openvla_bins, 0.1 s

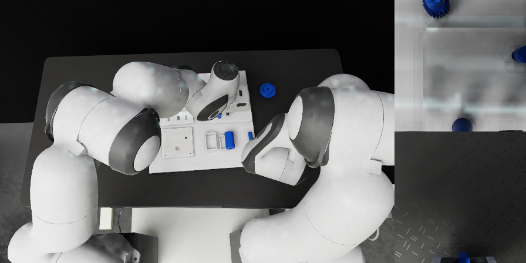R 281 88 1067, 1 35 94, 100 -6 1, 8. L 81 -66 1100, 1 36 93, 100 -7 2, 48. Camera 1057, -1 -35 -94

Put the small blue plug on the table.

128 128 128 128 128 128 0 128 128 128 128 128 128 157
